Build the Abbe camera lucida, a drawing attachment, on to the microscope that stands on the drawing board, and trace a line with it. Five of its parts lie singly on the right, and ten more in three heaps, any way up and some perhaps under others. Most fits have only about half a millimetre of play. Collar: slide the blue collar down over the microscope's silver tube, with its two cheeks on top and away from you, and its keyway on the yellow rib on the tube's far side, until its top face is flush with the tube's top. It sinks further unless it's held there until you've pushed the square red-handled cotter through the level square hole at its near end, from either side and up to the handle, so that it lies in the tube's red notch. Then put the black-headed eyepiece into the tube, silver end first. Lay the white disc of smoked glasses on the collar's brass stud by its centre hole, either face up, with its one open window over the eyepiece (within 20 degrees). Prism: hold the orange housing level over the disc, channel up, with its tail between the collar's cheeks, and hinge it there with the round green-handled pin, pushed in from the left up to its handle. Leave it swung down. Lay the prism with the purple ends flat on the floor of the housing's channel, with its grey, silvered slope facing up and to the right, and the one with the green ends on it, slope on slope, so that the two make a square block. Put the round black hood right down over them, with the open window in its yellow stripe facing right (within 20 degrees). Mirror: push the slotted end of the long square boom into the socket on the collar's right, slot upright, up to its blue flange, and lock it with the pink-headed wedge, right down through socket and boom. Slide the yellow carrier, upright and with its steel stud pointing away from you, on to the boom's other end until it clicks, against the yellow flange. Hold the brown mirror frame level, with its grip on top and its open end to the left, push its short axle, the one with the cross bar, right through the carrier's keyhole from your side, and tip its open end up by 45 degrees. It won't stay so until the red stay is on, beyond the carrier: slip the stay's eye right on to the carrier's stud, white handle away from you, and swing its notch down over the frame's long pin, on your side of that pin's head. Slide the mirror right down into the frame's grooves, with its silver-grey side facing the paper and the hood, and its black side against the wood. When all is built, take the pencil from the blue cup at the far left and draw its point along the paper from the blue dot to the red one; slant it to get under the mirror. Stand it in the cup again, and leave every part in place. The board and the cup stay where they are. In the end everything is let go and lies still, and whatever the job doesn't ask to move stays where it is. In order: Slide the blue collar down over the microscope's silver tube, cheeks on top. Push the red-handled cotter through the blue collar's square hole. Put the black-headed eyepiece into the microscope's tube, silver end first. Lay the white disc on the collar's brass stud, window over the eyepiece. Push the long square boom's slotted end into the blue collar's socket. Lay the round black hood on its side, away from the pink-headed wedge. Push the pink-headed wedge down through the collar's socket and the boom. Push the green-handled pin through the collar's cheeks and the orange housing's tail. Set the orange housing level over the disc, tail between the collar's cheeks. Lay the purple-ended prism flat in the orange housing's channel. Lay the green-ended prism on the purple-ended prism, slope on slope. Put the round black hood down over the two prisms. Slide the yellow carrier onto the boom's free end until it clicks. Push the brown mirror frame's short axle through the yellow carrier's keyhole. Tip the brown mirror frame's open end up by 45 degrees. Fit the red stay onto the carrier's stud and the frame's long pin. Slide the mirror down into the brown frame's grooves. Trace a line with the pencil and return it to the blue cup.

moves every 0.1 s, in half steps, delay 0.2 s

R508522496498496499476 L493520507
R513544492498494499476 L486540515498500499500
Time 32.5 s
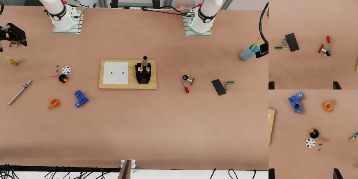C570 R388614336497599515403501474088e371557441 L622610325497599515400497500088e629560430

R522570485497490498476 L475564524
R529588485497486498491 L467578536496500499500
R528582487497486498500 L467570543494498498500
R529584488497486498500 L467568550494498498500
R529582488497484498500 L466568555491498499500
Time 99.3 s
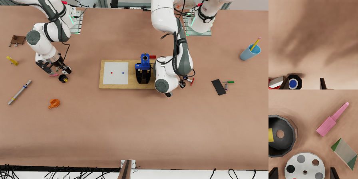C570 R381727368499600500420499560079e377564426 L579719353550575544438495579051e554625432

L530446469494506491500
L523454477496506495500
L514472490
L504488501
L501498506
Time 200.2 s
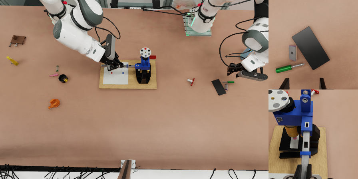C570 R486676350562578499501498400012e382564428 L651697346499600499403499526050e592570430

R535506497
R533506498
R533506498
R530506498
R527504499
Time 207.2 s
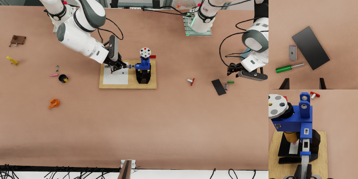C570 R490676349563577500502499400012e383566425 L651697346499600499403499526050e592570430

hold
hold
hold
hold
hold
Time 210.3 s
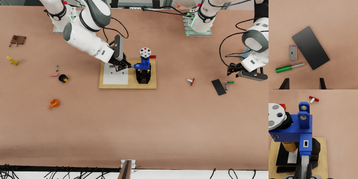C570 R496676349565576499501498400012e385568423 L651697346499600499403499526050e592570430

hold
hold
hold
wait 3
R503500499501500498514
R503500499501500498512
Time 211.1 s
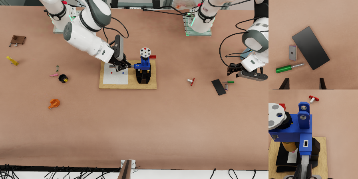C570 R496676349564577499501498400012e385568423 L651697346499600499403499526050e592570430

R503500499501500498512
R502502501500500500505
R492508504
R486510507
R485508505
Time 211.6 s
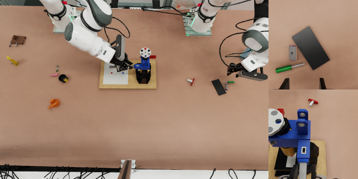C570 R498675349565576499501498400024e385568422 L651697346499600499403499526050e592570430

R485506505
R485504505
R487502506
R489500502
R484490502
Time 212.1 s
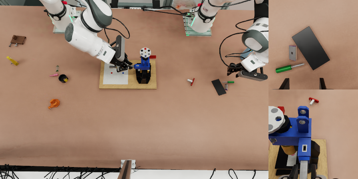C570 R498676349565576500501499400024e385568422 L651697346499600499403499526050e592570430

R480482501
R468468501
R461458505501500503500
R441452509502498508540
R425448513501498513540
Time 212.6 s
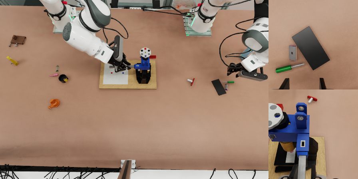C570 R495675348564577498500498400024e384567423 L651697346499600499403499526050e592570430

R405462514503500521540
R395476515503500528534
R405488517503500528522
R408500516502500530510
R408510516502500533500
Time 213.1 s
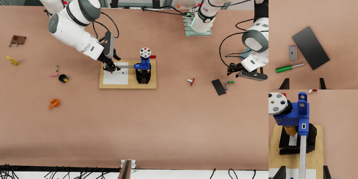C570 R481669348556583498501498400065e381562432 L651697346499600499403499526050e592570430

R407514513502502533500
R407516511502502533500
R405518509502502533500
R407518511502500533500
R407520511502500533500
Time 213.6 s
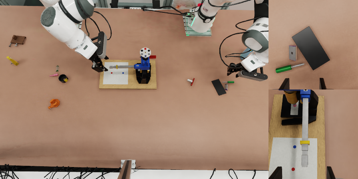C570 R464672348538592498500498400070e379559438 L651697346499600499403499526050e592570430

R407522511501502534500
R411522508501502534500
R411524508501502534500
R409526507501502534500
R412526507501502534500
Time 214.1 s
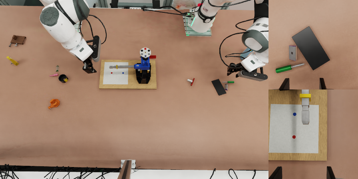C570 R446678349517598499500499400070e378558440 L651697346499600499403499526050e592570430

R412530507501502534500
R413534505501500534500
R418536504501500532500
R420542502502500533500
R422548502502502533500
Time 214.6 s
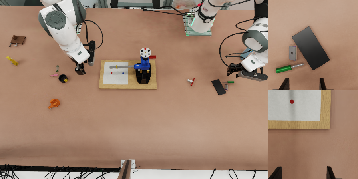C570 R429684350495600499500499400070e377558439 L651697346499600499403499526050e592570430

R428550500502502533500
R431554500502502533500
R431558500502500533500
R435556498502500533500
R436560499502500533500
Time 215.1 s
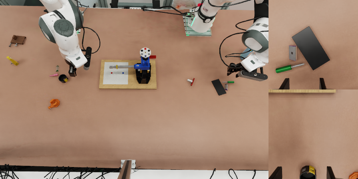C570 R412692350474596499499498400070e377560435 L651697346499600499403499526050e592570430

R435560498503500535500
R440560496501500534500
R447558494502500533500
R456552490500500529500
R464544486501500524500
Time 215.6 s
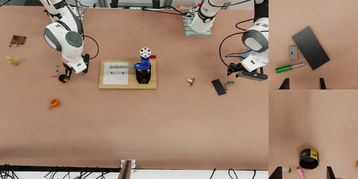C570 R397703352454589500499499400070e378564427 L651697346499600499403499526050e592570430

R471536486500500522500
R484524485501500517500
R488520485500500514500
R493518486498500513500
R493516486498500513500
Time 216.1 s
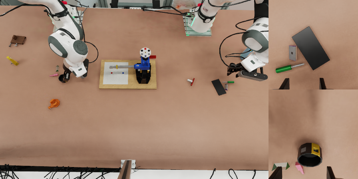C570 R389710352443582501498500400070e380568420 L651697346499600499403499526050e592570430

R492518487498500513500
R492518487500498512500
R492518487500498512500
R493516488500498512500
R499512487501500510500
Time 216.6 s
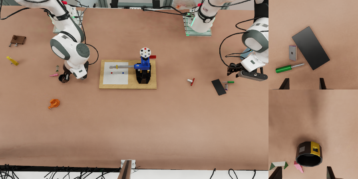C570 R386713352439579501498499400070e381570418 L651697346499600499403499526050e592570430

R503508488500500507500
R505506484498498506500
R506504487
R505504489
R505504489
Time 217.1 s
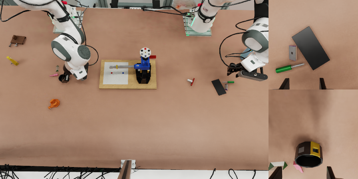C570 R385714352437578501498500400070e382571416 L651697346499600499403499526050e592570430

R507504490
R504504493
R502504494
hold
hold
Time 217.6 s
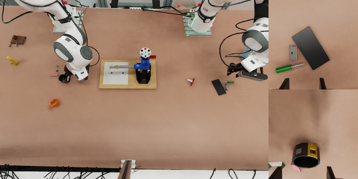C570 R386714351436577500499499400070e383572415 L651697346499600499403499526050e592570430

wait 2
R501498503
R501498503
R501498503
R501498503
R501498503
R501498503
R495504504
R491512503
R482522505
R475534505503500499500
R472540506
R475544505
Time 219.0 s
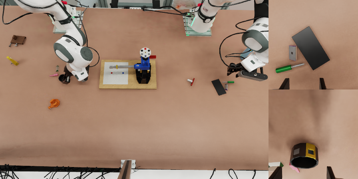C570 R385715350435576500499499400070e383573414 L651697346499600499403499526050e592570430

R482538502
R484534502
R487530501
R487528501
R489524502
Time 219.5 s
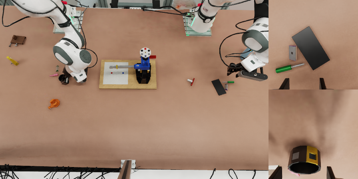C570 R381720351434575501499500400070e383575412 L651697346499600499403499526050e592570430

R488526504
R486526503
R488526504
R491522503
R495518504
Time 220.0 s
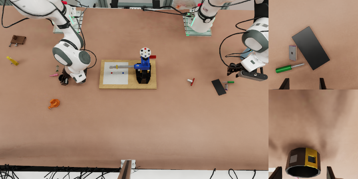C570 R379722350434575501499500400070e383576411 L651697346499600499403499526050e592570430

R498516503
R498514503
R498514503
R497512505
R496510502
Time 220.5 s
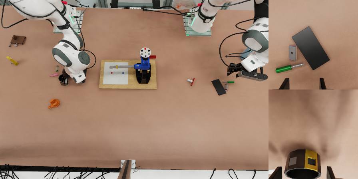C570 R379723350434576501499500400070e383577410 L651697346499600499403499526050e592570430

R499504502
hold
hold
hold
R503498499500500500460
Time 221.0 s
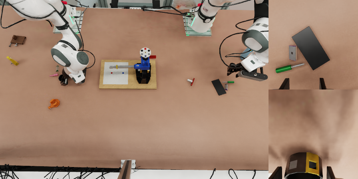C570 R378725351436577501499500400070e382577410 L651697346499600499403499526050e592570430

R503498499500500500460
R502498501500500500460
R502498501500500500460
R502498501500500500460
R502498501500500500460
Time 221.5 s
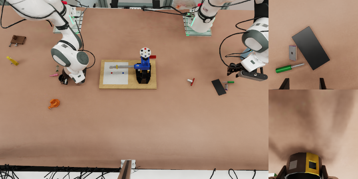C570 R378725351436577501499500400054e382577410 L651697346499600499403499526050e592570430

R502498501500500500460
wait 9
R498490499
R498482499
R500466500
R499450502
R498438506503500495490
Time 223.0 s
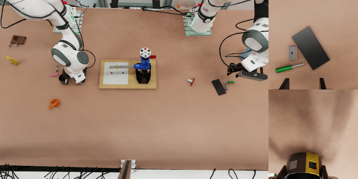C570 R379724351436577500499500400054e382576410 L651697346499600499403499526050e592570430

R498430511507498490490
R500440514510496478490
R503454514514494468490
R507474512514490457490
R509488511516488451490
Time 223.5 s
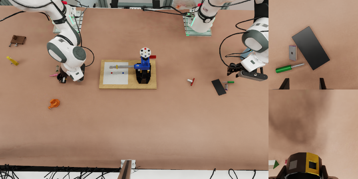C570 R380715349440580499501499400054e380571416 L651697346499600499403499526050e592570430

R512494510515488448490
R513496509515488448490
R517496507515486448490
R518496505512486448490
R519496503512486448490
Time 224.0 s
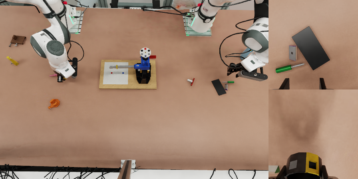C570 R383713350467594504509507401054e372565423 L651697346499600499403499526050e592570430

R518496502512486448490
R519496500511486447490
R519496496510486449490
R520498494508486448490
R522502493511486447490
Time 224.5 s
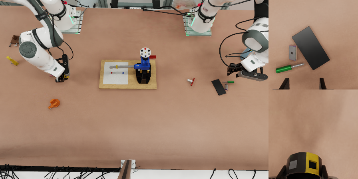C570 R387713351499599511520511403054e365564425 L651697346499600499403499526050e592570430

R523506494512486446490
R527508492513486444490
R530508484514488442490
R532508480512488441490
R534508477514488439490
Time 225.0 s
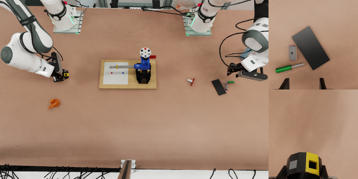C570 R389713353527594519532510406054e357566423 L651697346499600499403499526050e592570430

R535506475512488438490
R535504475512490438490
R535504473511490440490
R532502473509492446490
R530500472507494452490
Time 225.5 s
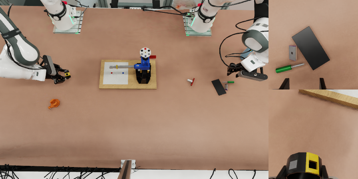C570 R392714354551580531543507410054e346573416 L651697346499600499403499526050e592570430

R525498473503498463490
R522494474500502474490
R517490478499502480490
R515486481498502484490
R512486482499502487490
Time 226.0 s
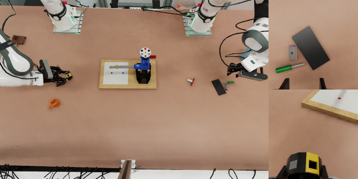C570 R394716353564568537548503412054e338582410 L651697346499600499403499526050e592570430

R510488481499504487490
R505492484499502490490
R502498489500502493490
R503502495
R504504498
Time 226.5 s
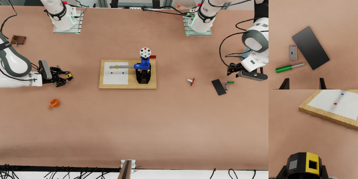C570 R395714351567565536547500412054e337583410 L651697346499600499403499526050e592570430

hold
hold
hold
hold
hold
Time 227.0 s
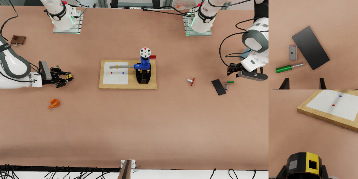C570 R396715351568563536547500412054e336585409 L651697346499600499403499526050e592570430

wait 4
R497508501
R496516502
R496524502
R496532502
R497538501
R498538499
R498538499
R498538499
R498534496
